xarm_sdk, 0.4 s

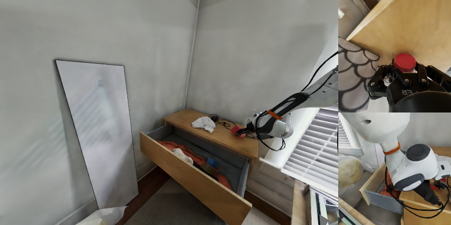R 454 -416 24, 52 -18 -84, 34 94 0, 64. Camera 245 522 461, 72 -60 -36, -62 -78 8
arm.set_servo_cartesian([453.6, -415.7, 23.6, 179.9, 33.3, 160.4])
arm.set_gripper_position(621)

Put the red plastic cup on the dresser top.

arm.set_servo_cartesian([451.0, -409.2, 16.3, 179.8, 32.1, 160.1])
arm.set_gripper_position(237)
